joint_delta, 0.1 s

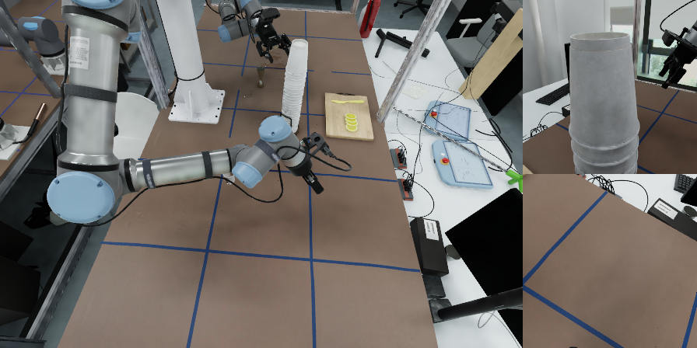R joints 72 -96 105 -51 117 13, 564 -619 247, 49 6 -87, 44 -87 19, 87. L joints -22 -127 -106 -145 -78 -21, 429 -73 356, 52 -76 -38, -83 -56 0, 88. Camera 409 -1123 1010, -3 57 -82, 100 7 2

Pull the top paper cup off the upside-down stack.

R401519532652402536501
